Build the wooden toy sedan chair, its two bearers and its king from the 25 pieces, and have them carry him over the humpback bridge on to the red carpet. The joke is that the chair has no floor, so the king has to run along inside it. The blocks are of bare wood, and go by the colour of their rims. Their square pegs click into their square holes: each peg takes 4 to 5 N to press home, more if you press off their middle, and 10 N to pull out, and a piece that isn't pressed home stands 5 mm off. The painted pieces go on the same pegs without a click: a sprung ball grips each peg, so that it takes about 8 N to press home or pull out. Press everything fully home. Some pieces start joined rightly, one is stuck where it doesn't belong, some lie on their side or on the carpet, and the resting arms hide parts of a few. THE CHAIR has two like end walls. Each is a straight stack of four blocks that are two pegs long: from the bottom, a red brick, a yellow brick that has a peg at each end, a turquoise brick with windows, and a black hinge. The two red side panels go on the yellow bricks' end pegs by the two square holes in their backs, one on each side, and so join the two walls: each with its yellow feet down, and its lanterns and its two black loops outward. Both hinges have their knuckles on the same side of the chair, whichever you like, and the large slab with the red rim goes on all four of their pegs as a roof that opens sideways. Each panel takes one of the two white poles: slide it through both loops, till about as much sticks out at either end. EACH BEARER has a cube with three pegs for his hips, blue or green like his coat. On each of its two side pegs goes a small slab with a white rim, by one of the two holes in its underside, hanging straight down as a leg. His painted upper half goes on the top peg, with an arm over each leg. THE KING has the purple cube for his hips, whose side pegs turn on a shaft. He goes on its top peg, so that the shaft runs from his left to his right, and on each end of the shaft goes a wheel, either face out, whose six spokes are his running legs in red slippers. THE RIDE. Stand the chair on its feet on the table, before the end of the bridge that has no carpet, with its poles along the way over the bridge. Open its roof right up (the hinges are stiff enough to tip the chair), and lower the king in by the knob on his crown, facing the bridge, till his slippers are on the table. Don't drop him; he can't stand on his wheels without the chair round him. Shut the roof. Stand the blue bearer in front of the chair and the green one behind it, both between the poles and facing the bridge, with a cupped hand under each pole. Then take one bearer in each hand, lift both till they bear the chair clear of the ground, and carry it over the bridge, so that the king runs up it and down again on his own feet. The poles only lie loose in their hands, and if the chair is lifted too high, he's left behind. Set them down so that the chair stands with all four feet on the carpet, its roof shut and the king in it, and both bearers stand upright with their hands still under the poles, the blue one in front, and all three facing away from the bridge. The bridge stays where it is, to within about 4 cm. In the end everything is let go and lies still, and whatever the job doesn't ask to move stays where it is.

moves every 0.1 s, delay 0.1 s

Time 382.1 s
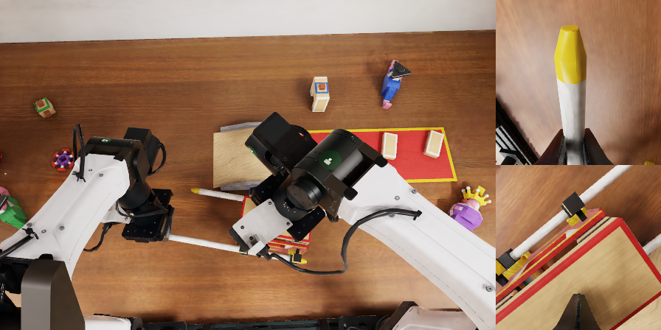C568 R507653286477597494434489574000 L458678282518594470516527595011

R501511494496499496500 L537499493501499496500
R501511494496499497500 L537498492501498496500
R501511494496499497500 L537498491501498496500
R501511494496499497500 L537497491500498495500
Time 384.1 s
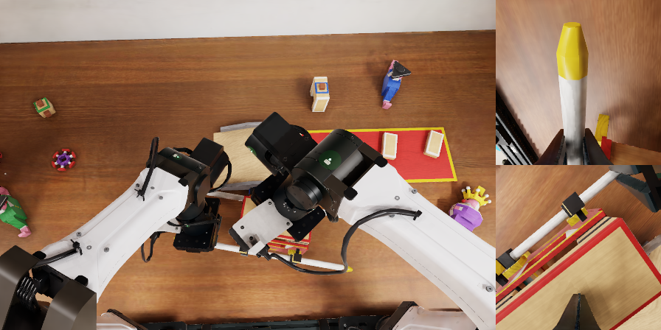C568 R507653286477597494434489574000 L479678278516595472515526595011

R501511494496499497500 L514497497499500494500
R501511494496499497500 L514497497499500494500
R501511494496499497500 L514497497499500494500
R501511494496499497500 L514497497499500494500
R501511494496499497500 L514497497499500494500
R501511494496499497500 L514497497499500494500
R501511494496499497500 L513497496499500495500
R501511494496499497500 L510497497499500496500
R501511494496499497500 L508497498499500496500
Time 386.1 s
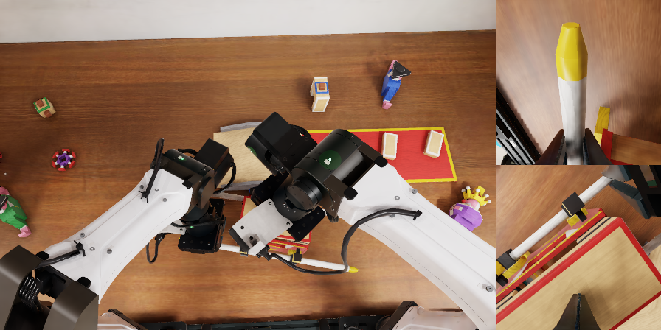C568 R507653286477597494434489574000 L481678277518594472515526595011

R501511494496499497500 L503498499
R501511494496499497500 L503498499
R501511494496499497500 L503498499
R501511494496499497500 L503498499
R501511494496499497500 L502498499
R501511494496499497500 L502498499
R501511494496499497500 L502498499
R501511494496499497500 L502498499
R501511494496499497500 L502498499
R501511494496499497500 L502498499
R501511494496499497500 L502498500
R501511494496499497500 L502499500
R501511494496499497500
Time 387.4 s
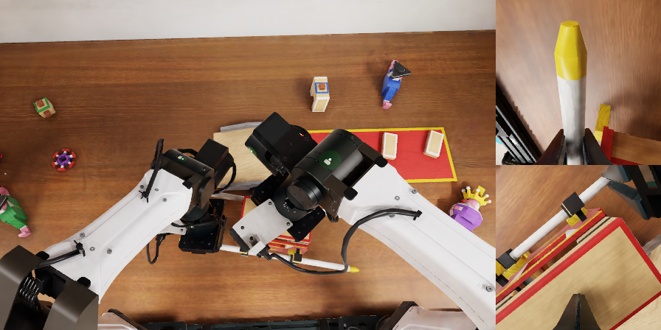C568 R507653286477597494434489574000 L482678277519594471515526595011

R501511494496499497500
R501511494496500497500 L499499500500501499521
R501511494496500497500 L497499501501501499521
R501511494496500497500 L492501502502501502511
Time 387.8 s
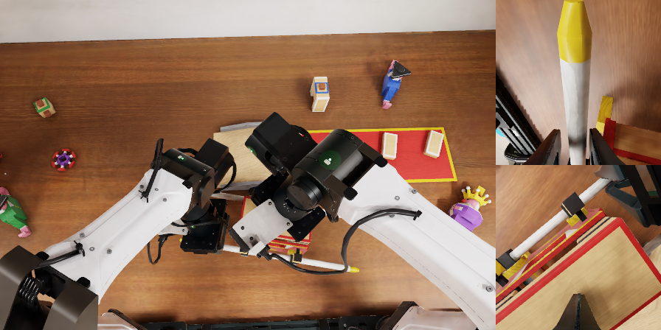C568 R507653286477597494433489574000 L484677277524592469516527595025

R501511494496500497500 L486504504504502506500
R501511494496500497500 L484505505505502508500
R501511494496500497500 L482506506505502509500
R501511494496500497500 L482506506505502509500
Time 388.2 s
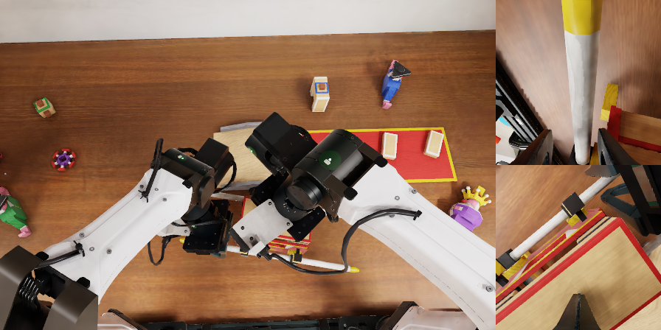C568 R507653286477597494433489574000 L486676276528590468517528594031

R501511494496500497500 L482506507505502509500
R501511494496500497500 L482506507506502509500
R501511494496500497500 L482507507506502509500
R501511494496500497500 L482507506505501509500
R501511494496500497500 L481507506505501510500
R501511494496500497500 L481507506505502510500
R501511494496500497500 L481507506505502510500
R501511494496499497500 L481507507505502509500
R500505497498500498500 L481505507506501509500
R500499500500500500500 L481504507505502510500
R500496500 L481501508505502510500
R500492500 L480498509505502510500
R499486500 L478496508505502510500
R498480501 L477494509505502510500
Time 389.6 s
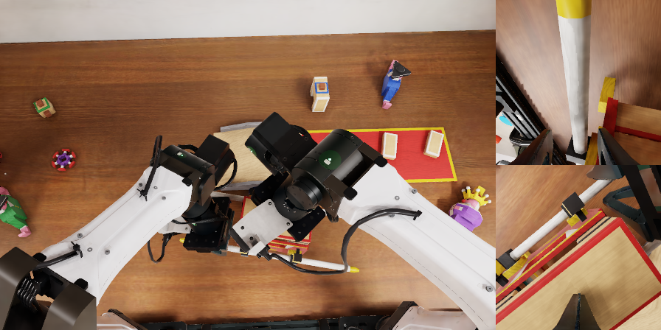C568 R507653286478597493433490574000 L487674277529590468518528594031

R497480502 L477498508505501510500
R495482505504500504500 L477501508506501510500
R496485504503500503500 L477504506505501510500
R496486503503500503500 L477505506505501510500
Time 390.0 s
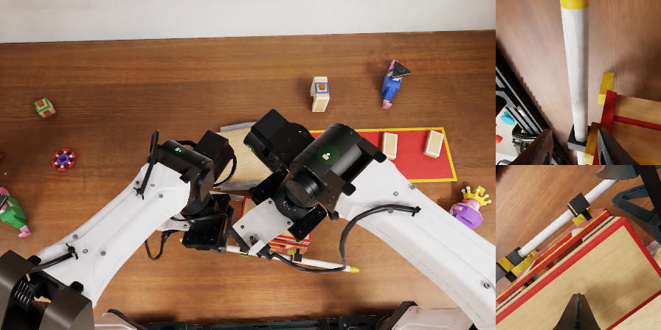C568 R508651286479597491433492574000 L486672277529590468518527594031

R496486504503500503500 L477505506505501510500
R496486504503500503500 L478505506504501511500
R496486504503500503500 L478505506504501511500
R496486504503500503500 L478505506505501511500
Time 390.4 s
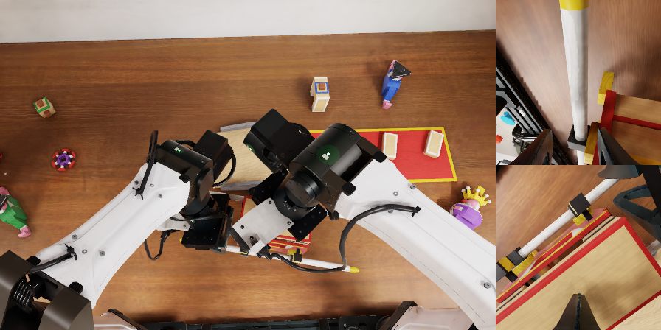C568 R508651286480597491433493574000 L486672278529590468518527594031

R496486504504500503500 L478506505504501511500
R496486504503500503500 L477507505504501511500
R497489503503500503500 L477507505504501511500
R497490502503500503500 L477507505504501511500
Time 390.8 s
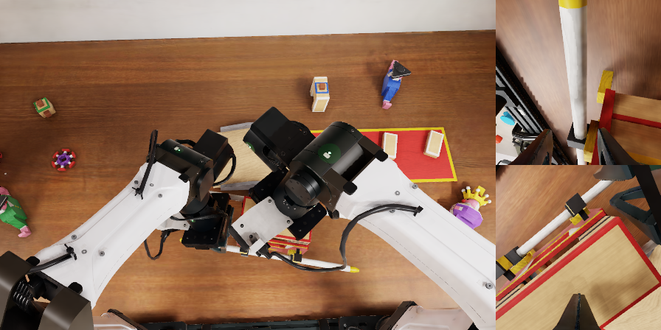C568 R508650286479597492433492574000 L486672278529590469518527595031

R497490502502500502500 L477507505504501511500
R498490501 L477507505504501511500
R497490502502500503500 L479507505504501510500
R498491502502500502500 L482506504504501509500
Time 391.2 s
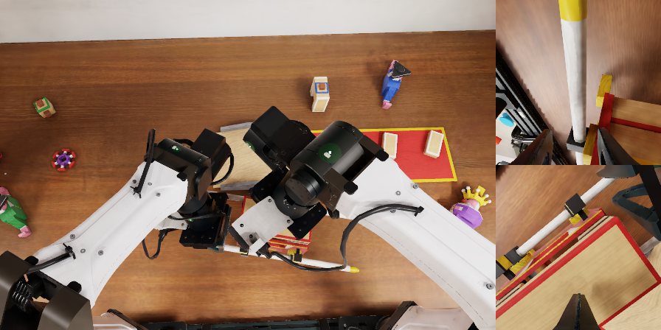C568 R507650286479597492433491574000 L485672278528591469517527595031

R498492501502500502500 L486505502504501508500
R498492501502500502500 L487505501503501507500
R498492501502500502500 L488505501502501507500
R498491501502500502500 L488506500502501507500
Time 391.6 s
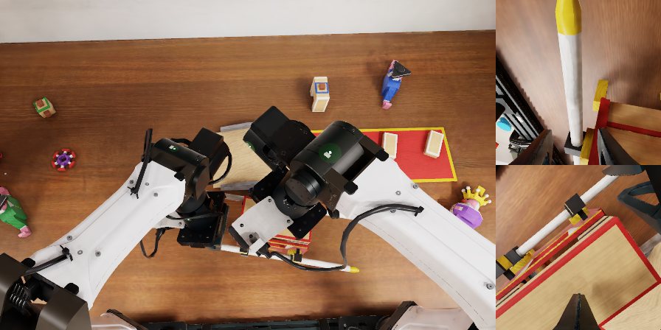C568 R507650286479597492433491574000 L484672279527592470517526595031

R498492501502500502500 L488506501502501507500
R498492501502500502500 L488506501502501507500
R498492501502500502500 L489506500502501507500
R498492501502500502500 L489505500502501507500
R498492501502500502500 L489506500502501507500
R498492501 L489506501502501507500
R498492501502500502500 L489505500502501507500
R498493501 L489505500502501506500
R499495500 L489505500502501506500
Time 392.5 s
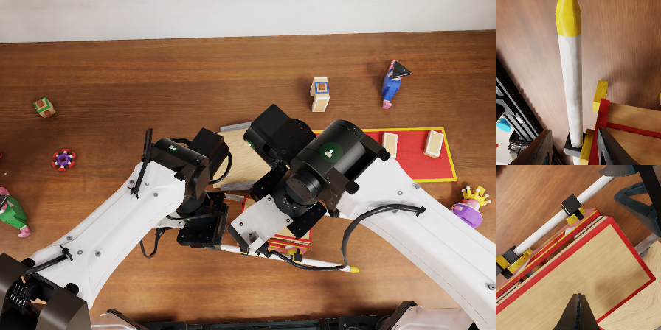C568 R507649287478597493433490574000 L484672279526592471517526595031

R500496499 L489505500502501506500
R500497499 L489505500502501507500
R500497499 L489506500502501507500
R500497499 L490505500501501506500
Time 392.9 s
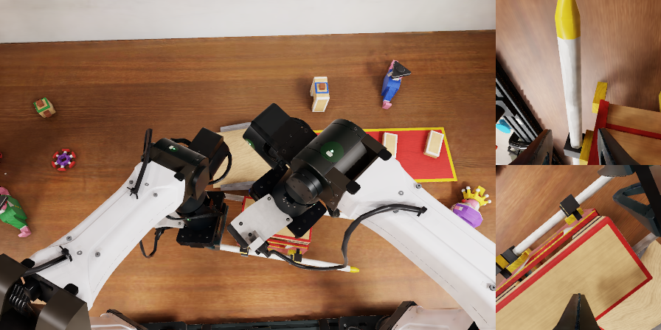C568 R507649287478597493433490574000 L483672279525592471517525595031

R500497499 L491505499501501505500
R500497499 L492505499501501505500
R500497499 L492505499501501505500
R500497499 L492505499501501505500
R500498499 L492505499501501505500
L492505499501500505500
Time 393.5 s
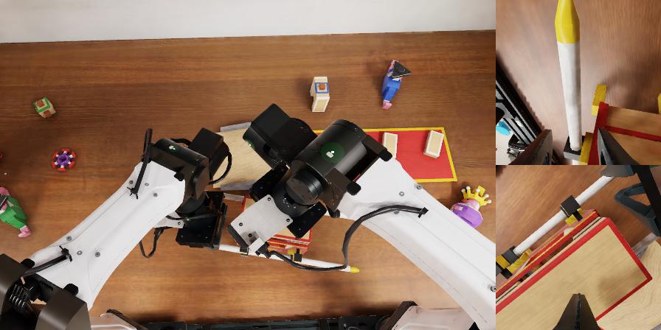C568 R507648287477597494433489574000 L483672279524593471517525595031

L493504499500500504500
L495503498
L496503498
L496503498
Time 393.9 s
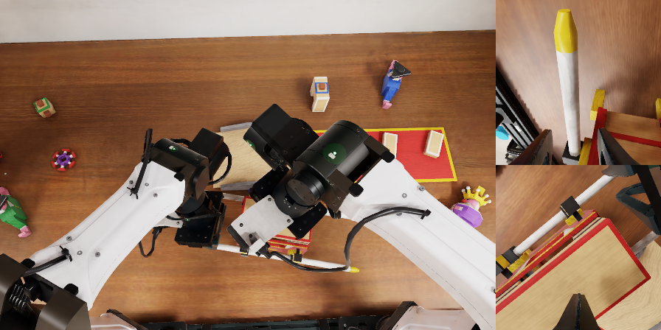C568 R507648286477597494433489574000 L482672279522593472517524595031

R505496502501507501500 L493489502500500502540
R510491504501514502500 L491476507500500502540
R519491506502526503500 L484471535507506498525
R525495508501536504500 L480473561515512495507
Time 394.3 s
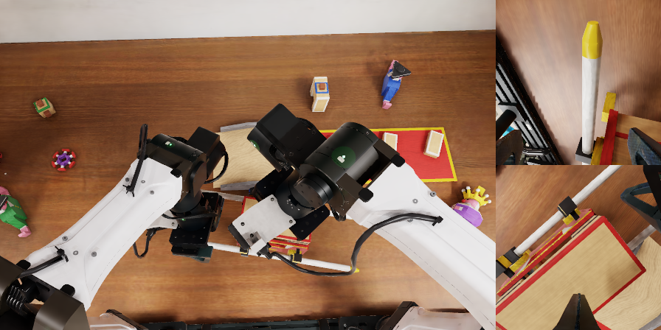C568 R508645286474597497438486577000 L479668279521593469516528595071

R531502510500543505500 L468483571516518496500
R532507510498546506500 L461492569514523499500
R533510509497547507500 L453497565513525500500
R532512508496547509500 L449499562514526501500
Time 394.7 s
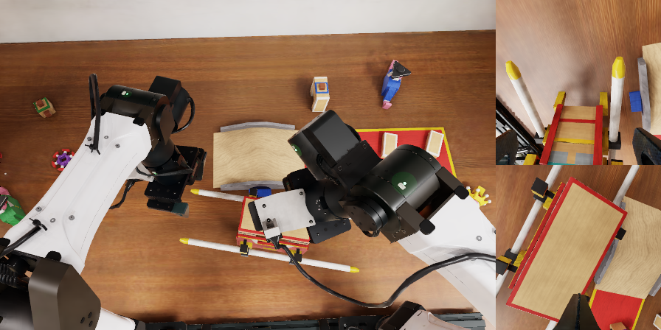C568 R516641289467594513474477594000 L469661301523596482528511595076

R532513507496547510500 L442501557513526503500
R531514506496547512500 L438502552512526504500
R531515506496546513500 L433505547511526505500
R531517506496546514500 L430506542510526506500
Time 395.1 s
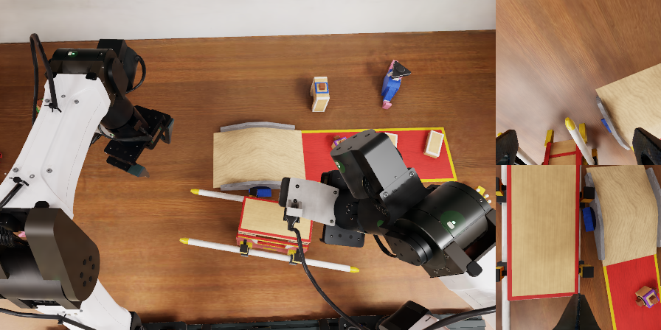C568 R525642291464588530521476595000 L450659319520598492546498589076

R530518506496545516500 L427509535508526507500
R530519506496545517500 L425511530507526508500
R528519506496542517500 L423513523505525508500
R527520505495539517500 L422515519504525509500
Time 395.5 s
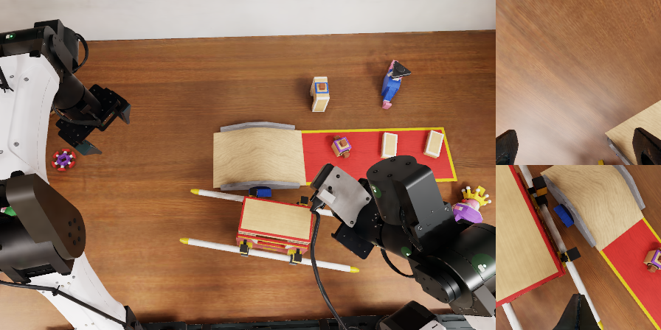C568 R534644292464581546562483577000 L426660330514599499563492577076

R523519505495533515500 L421519513503524509500
R520518504496528513500 L421522508501524509500
R515516504497522510500 L426529503500522509500
R513516504497518507500 L432535500500521508500
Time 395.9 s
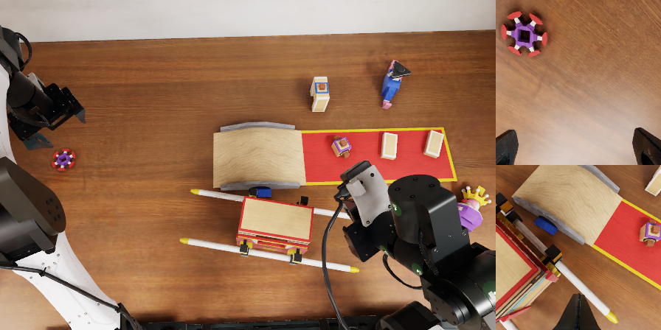C568 R540646293466575557584496555000 L401664333507600501577494564076

R510515504496513504500 L454542500499516506500
R509514504496509501500 L474548499498512504500
R507513503497506499500 L492546497496508501500
R506513503497504499500 L500543495495505499500
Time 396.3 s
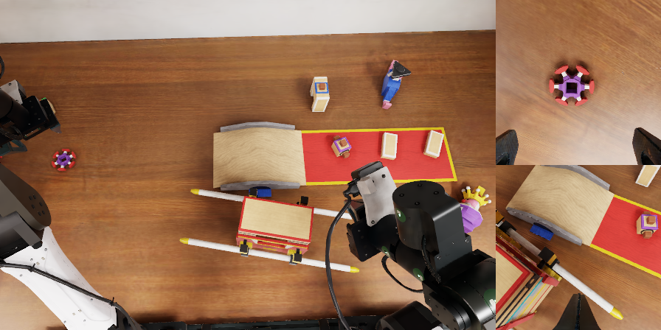C568 R542646293468574559589502546000 L387674333500600504585498553076

R506513503497504498500 L499532497496503500500
R505513503498503498500 L499526497496502500500
R505512502498503498500 L499521497496501500500
R505513502497503498500 L499519498496501500500
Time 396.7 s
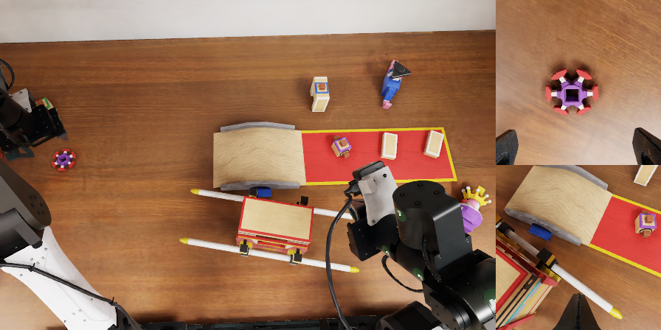C568 R542646293468574560589502545000 L387680333500600503586498551076

R505512502497503498500 L499518498497500500500
R504512502497502498500 L499518498497500500500
R504512502497502498500 L499517498497500500500
R504512502497502498500 L499516498497500500500
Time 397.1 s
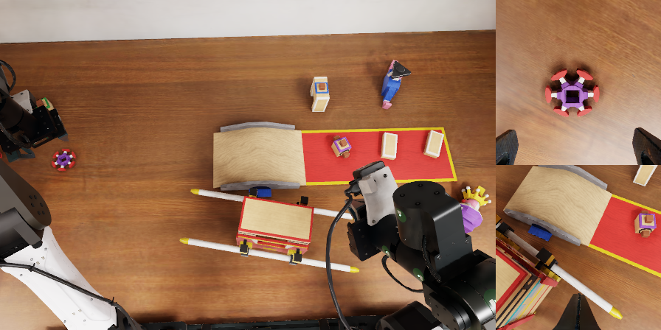C568 R542646293468574560589502545000 L387680333500600503586498551076

R504512502497502498500 L499515498497501500500
R504512502497502498500 L500514498497500499500
R504511502498502498500 L500513498497500499500
R503507502 L500512498
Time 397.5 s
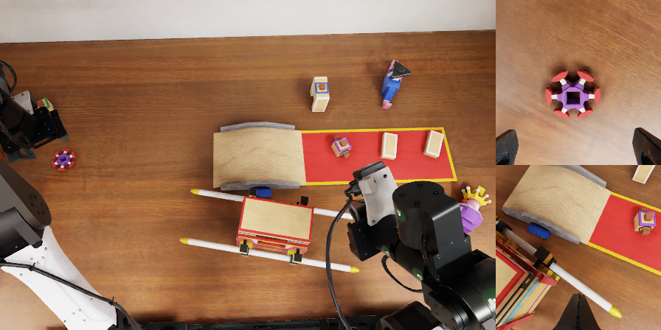C568 R542648293469574559590502544000 L387681333500600503586498550076

R502504501 L499511499
R502502501 L499511499
R502502501 L499510499
R501502502 L499509499
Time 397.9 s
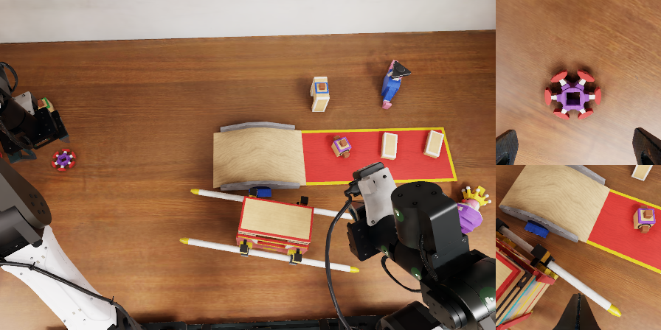C568 R543648293470575559590502544000 L387682333501600502586498550076

R501502502 L499509499
R501502501 L499509499
R501502501 L499509499
R501502501 L499509499
R501502501 L499509499
R501502501 L499507499
R501502501 L499505499
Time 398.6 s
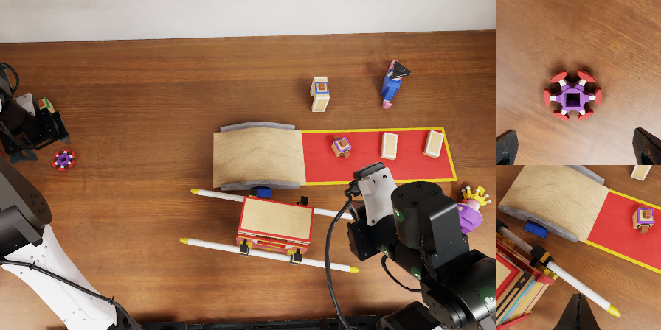C568 R543648294470575560590502543000 L387683333501600501586498550076

L499505500
L499505500
L499505500
L499505500
L499505500
L499504500
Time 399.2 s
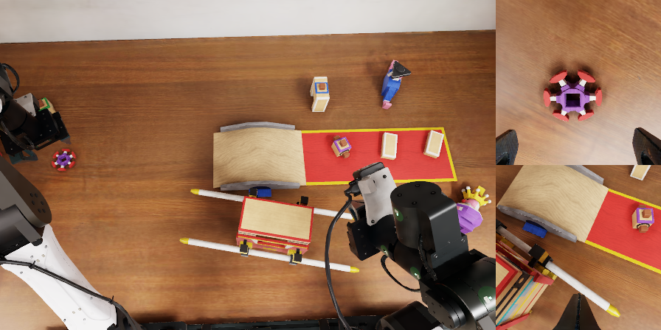C568 R543649294470575560590502543000 L387683332501600501586499550076

L499502500
hold
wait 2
L498509500
L498518500
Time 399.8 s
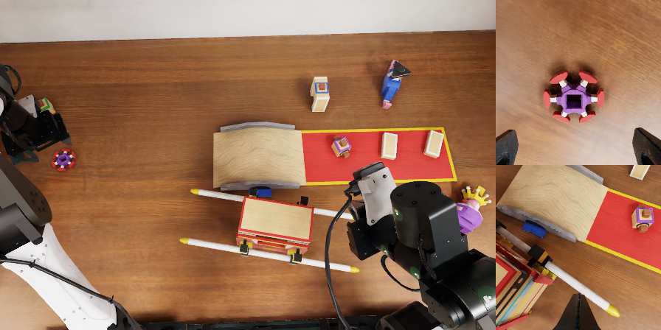C568 R543649294470575560590502543000 L387684332501600500586499550076

L499519498
L501522494
L501520495
L500518495
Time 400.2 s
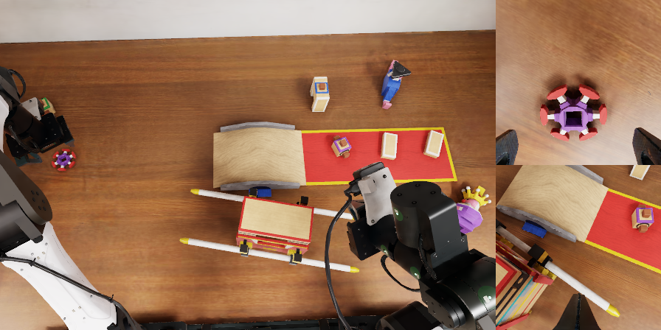C568 R543649294470575560590502543000 L386689333500600502586499550076

L501515494
L500513495
L500513495
L500513496
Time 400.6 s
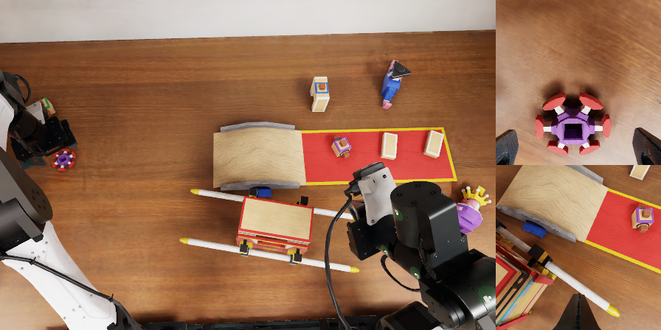C568 R543649294470575560590502543000 L386693333500600502586499550076

L500512495
L500511495
L500510495
L500508495
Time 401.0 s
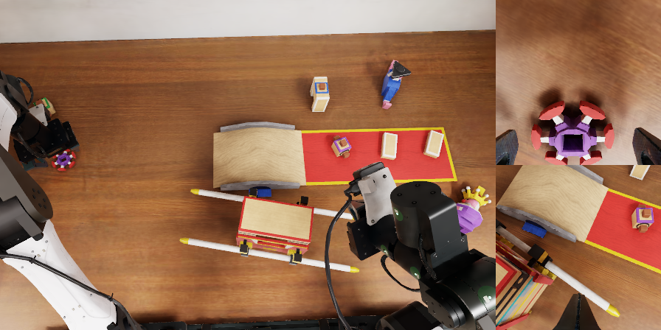C568 R543649294470575560590502543000 L386695333500600501586499550076

L500507495
L500506495
L500505496
L500505495
L500505496
L500505495
L500505495
L500505495
L500504496
L500504496
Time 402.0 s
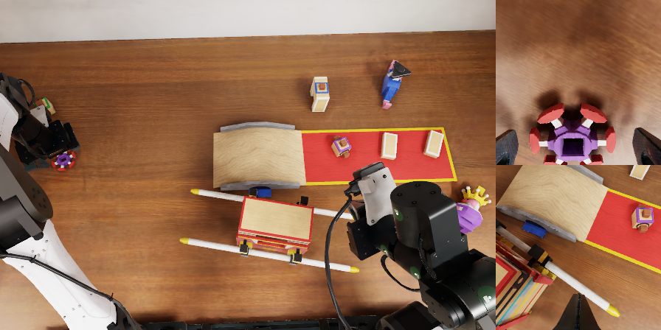C568 R543649294470575560590502543000 L386696333501600501586499550076

L500503497
L500503497
L500503497
L500503497
L500503497
L500503497
L500502499
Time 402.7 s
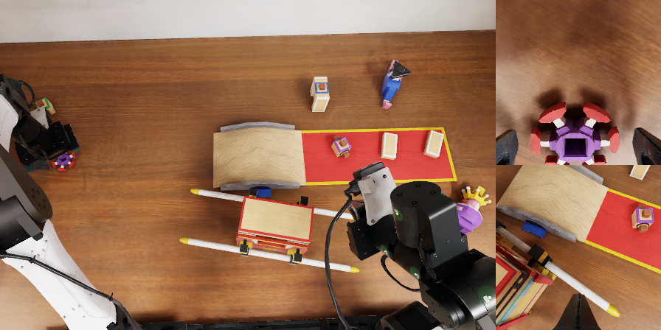C568 R543649294470575560590502543000 L386697332501600501586499551076

hold
hold
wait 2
L500499500500501501460
L500499500500501501460
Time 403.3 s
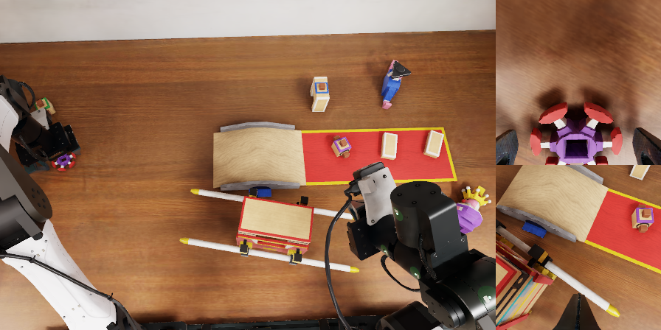C568 R543649294470575560590502543000 L386697332501600500586499551066

L500499500500501501460
L501499500500500500460
L501499500500500500460
L501499500500500500460
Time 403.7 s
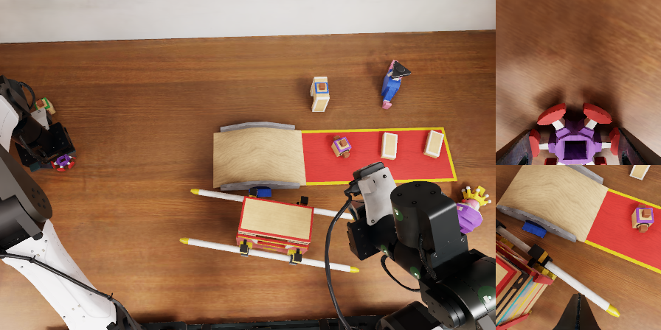C568 R543649294470575560590502543000 L386697332501600500587499550055

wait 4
L503486499
L505473497
L519460485501501500490
L531447477503502502490
L540445466505503503490
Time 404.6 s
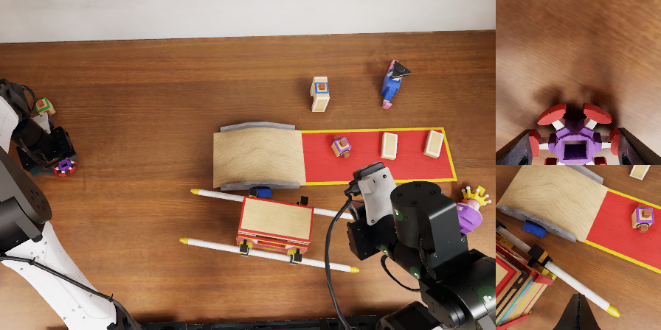C568 R543649294470575560590502543000 L389695327503600496587500550055

L547452462506504503490
L549470454504503502490
L547484451503502501490
L542493451503501501490
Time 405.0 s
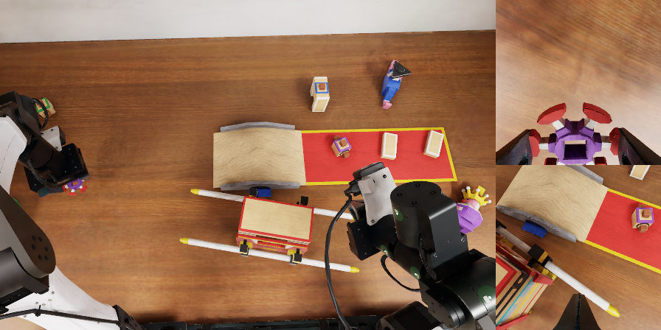C568 R543649294470575560590502543000 L405684310502600496589500545055

L538498454504501501490
L530504463504501501490
L524508470504501501490
L515510483503500501490
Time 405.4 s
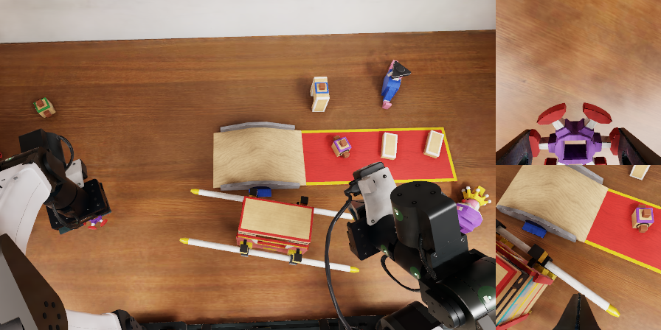C568 R543649294470575560590502543000 L417687294502600497590500543055

L510510492
L505506501503499501490
L503502502503499501490
L502499503
